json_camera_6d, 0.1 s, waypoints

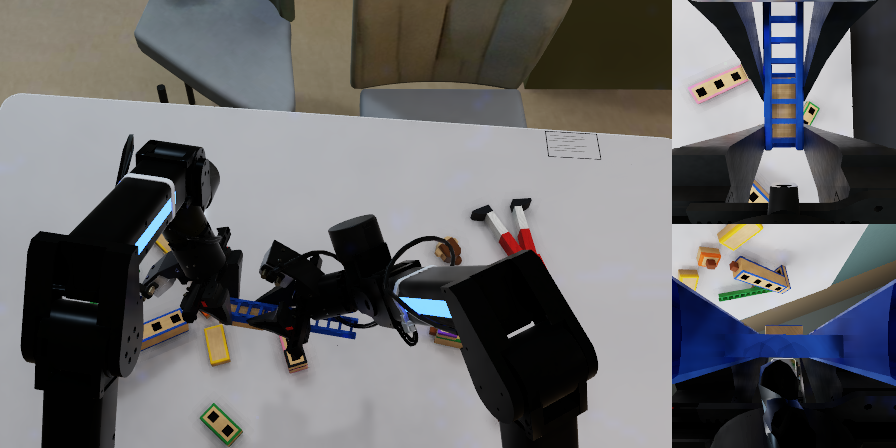R -107 124 887, -89 25 38, -15 64 -76, 31. L -148 121 892, 27 77 58, -15 63 -76, 31. Camera 1023, 1 -50 -86
{"right": {"position": [-0.107, 0.124, 0.887], "rotation": [0.432, 0.729, 0.531, -0.146, 0.638, -0.756], "gripper": 0.031}, "left": {"position": [-0.148, 0.121, 0.892], "rotation": [0.951, -0.114, -0.286, -0.152, 0.632, -0.760], "gripper": 0.031}}

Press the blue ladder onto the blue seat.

{"right": {"position": [-0.107, 0.123, 0.886], "rotation": [0.428, 0.729, 0.535, -0.142, 0.638, -0.757], "gripper": 0.000}, "left": {"position": [-0.148, 0.121, 0.891], "rotation": [0.949, -0.117, -0.292, -0.153, 0.639, -0.754], "gripper": 0.047}}
